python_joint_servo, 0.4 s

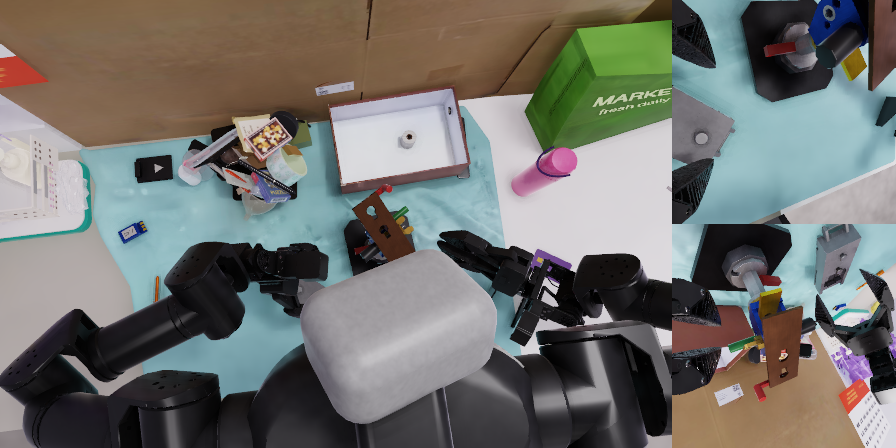R joints 3 -92 63 -121 32 -15 -40, 233 -182 158, 55 80 -24, 49 -8 87, 21. L joints -15 59 -54 -145 0 55 -55, 178 71 87, -19 -50 -84, -98 19 11, 88. Camera 139 44 1116, 16 -2 -99, -12 -99 0
right.servo_j([0.054, -1.597, 1.108, -2.106, 0.553, -0.265, -0.698])
right.gripper.move(0.021)
left.servo_j([-0.259, 1.029, -0.948, -2.524, 0.009, 0.959, -0.956])
left.gripper.move(0.088)

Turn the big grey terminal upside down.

right.gripper.move(0.022)
left.servo_j([-0.525, 0.988, -1.339, -2.564, -0.387, 1.048, -1.158])
